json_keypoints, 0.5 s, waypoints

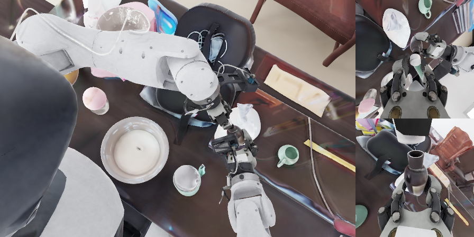R 432 -237 193, 77 52 -38, 64 -65 41, 48. L 418 -186 284, 8 -47 -88, -57 -74 35, 28. Camera 151 -205 1007, 27 17 -95, 55 -84 0
{"right": {"points": [339.8, -299.0, 238.3, 410.0, -214.7, 179.0, 453.7, -259.0, 206.9]}, "left": {"points": [408.3, -129.5, 389.3, 404.0, -203.9, 292.3, 431.5, -168.1, 275.5]}}

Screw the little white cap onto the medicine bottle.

{"right": {"points": [339.7, -298.9, 238.6, 423.4, -228.2, 188.0, 440.0, -245.0, 198.6]}, "left": {"points": [412.0, -139.6, 383.1, 407.8, -211.0, 284.5, 432.3, -179.5, 269.7]}}
